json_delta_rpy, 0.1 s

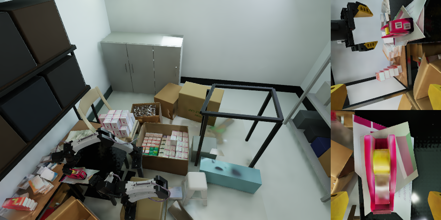R 451 -35 139, 25 -6 -97, -16 -99 2, 85. L 232 111 184, 80 -47 -36, -32 17 -93, 84. Camera -229 623 1300, -1 -74 -67, -100 1 0

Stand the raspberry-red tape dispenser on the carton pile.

{"right": {"grip": 0.91}, "left": {"grip": 0.91}}
